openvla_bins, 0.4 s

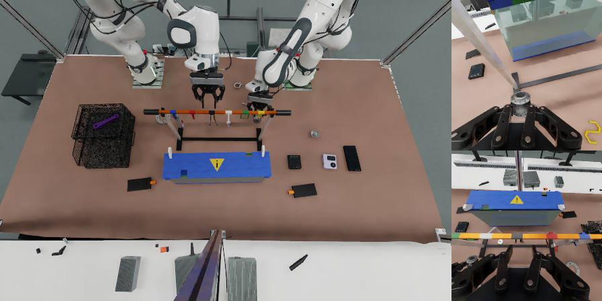R -74 -202 822, -3 74 67, -100 -2 -2, 50. L 181 -180 1043, -3 79 61, -97 -18 18, 29. Camera 1050, 0 -31 -95

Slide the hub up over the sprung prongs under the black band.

128 128 129 128 128 128 144 88 138 116 92 119 124 0
